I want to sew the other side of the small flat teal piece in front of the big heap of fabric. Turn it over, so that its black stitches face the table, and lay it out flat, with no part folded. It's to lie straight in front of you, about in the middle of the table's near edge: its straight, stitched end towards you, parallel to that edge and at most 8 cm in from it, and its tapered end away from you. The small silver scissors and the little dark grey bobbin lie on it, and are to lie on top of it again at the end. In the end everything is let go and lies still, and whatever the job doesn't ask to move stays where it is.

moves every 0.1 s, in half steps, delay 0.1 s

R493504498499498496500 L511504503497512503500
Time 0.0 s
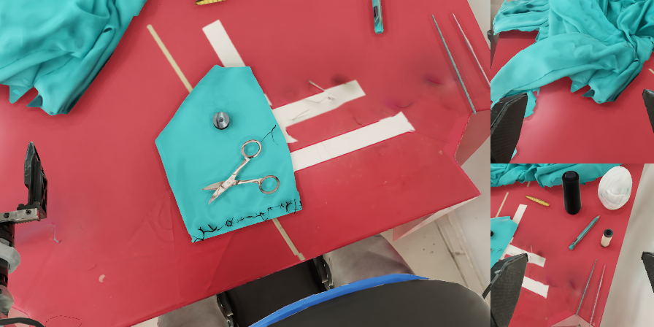C580 R554632306444558559575505566082e580629247 L435660279489533594599495513082e471650205

R488508495496494493500 L524506506491524506500
R476516488492490486500 L542512512484544510493
R469520485491486482500 L555518512480556511493
R458526480489484476500 L562522515478564512491
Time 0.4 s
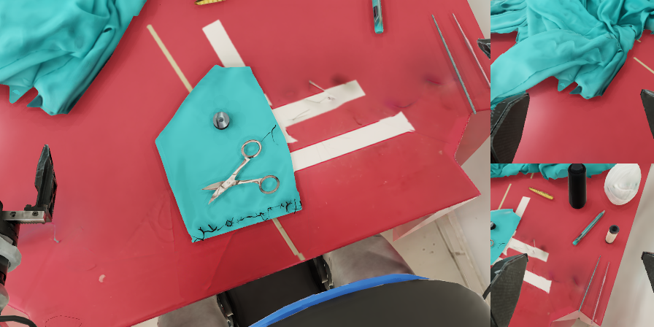C580 R550635304445565552571503571082e581627250 L442662280512541590599502486075e465649205

R453530479487482474500 L566520514479564514494
R450534476486480473494 L564520514477564514492
R452536475485480473494 L563520512477564514494
R449536472482480472495 L561520511477564514492
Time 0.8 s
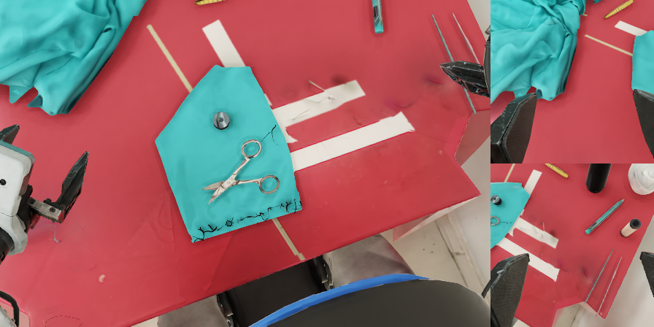C580 R543640302451575543563497577078e582622255 L452664282538553576588506452066e456646209

R444536469482480472500e514416552 L558522509477564514495
R435536457477478477500 L558522509477564514493
R431536452475476478500 L556522510477564514495
R441540458475478476500 L554524508475564515492
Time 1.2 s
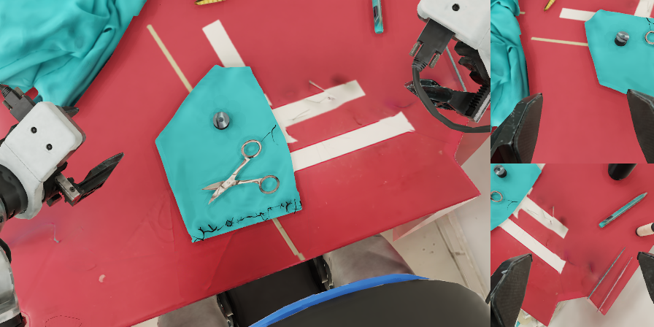C580 R532645298461587531550492586076e580612265 L464667284560567544556503417056e448640220

R454544458474480472500 L552524507475564515494e474458579
R461542463476482473494e457458557 L573534516482544511493e495474568
R468538465479486475494e457458549 L600540525489526505500
R478532473484490479500 L603538530496508501500
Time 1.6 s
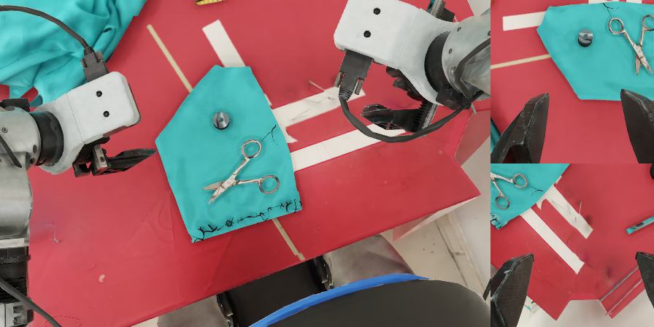C580 R524651294471594519539493592071e574606275 L476673285565573520532497405048e448637230

R482526478486494485500 L575530534
R490514486490498492500 L533516524501496504500
R494506493 L507502519
L493492514
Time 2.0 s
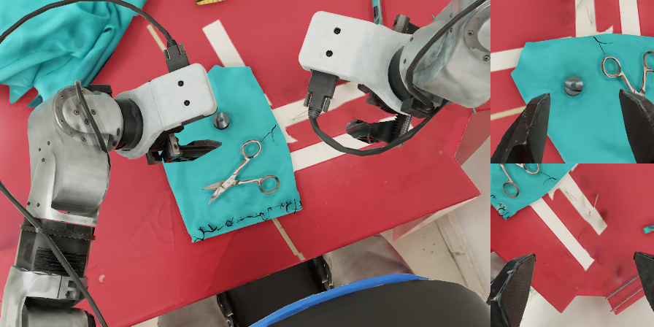C580 R523655291478597512536496593071e570601279 L487678288565574518531495405048e453640235

R494494502 L493490514
R493492504 L495490514
R493492504 L495488514
R493494504 L495492512
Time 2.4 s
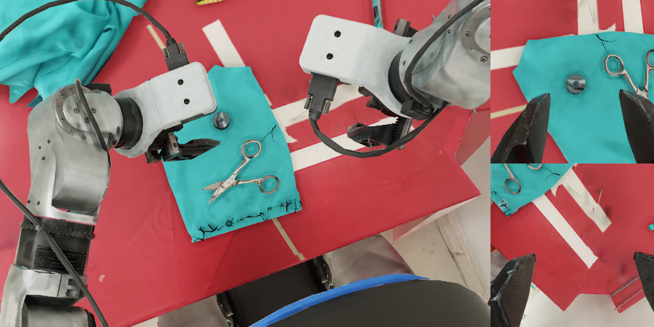C580 R523655291478597512536497593071e570601279 L486677289564574518531496405048e453639235

R495494503 L496494507
R497496503 L497496505
hold
hold
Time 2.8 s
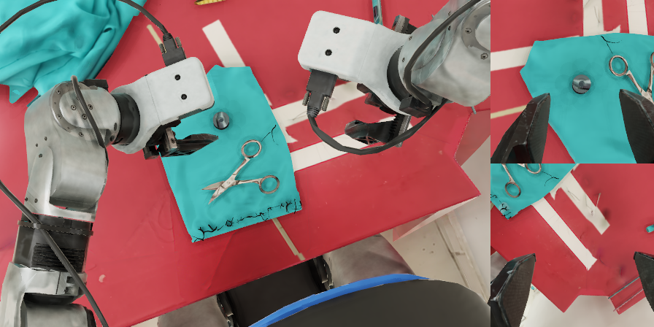C580 R522654291477597513536497593071e569601279 L486676290564574520532497405048e454639236

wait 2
L511516503500500500491
L522532505500500500491
L529550507500500500489
Re502480499 L526558505499502502493
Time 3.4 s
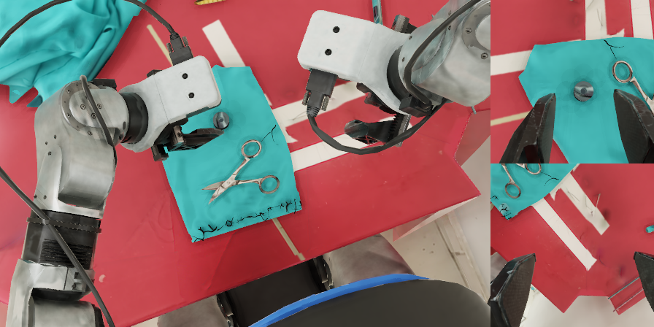C580 R522654291477596512536497593071e569600279 L490682291565574520533497406035e456640237

Re502476499 L517550502
R502502499 L506540498
R504506499 L501522496501502502476
R503502503 L501510498500502500476
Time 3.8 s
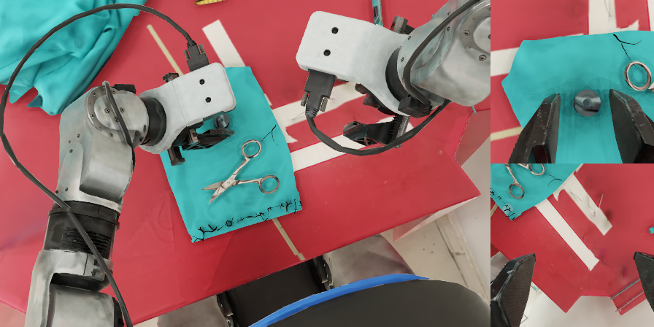C580 R522654291477597511537498593071e569598279 L491687291564574520533497406022e458641238

R501500504 L503504497500502500487
L503504497500502500492
L503504497500500500492
L503504497500500500492
